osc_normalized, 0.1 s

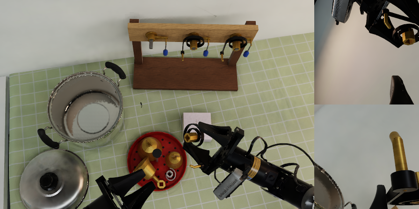R 243 -37 312, 56 80 22, 41 -50 77, 61. L 161 90 347, 47 -88 -3, 75 41 -52, 33. Camera 95 74 987, 33 -5 -94, -15 -99 0

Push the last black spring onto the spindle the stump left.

[-0.026, 0.033, 0.018, -0.065, -0.095, 0.033, 0.60, 0.000, 0.000, 0.000, 0.000, 0.000, 0.000, 0.34]
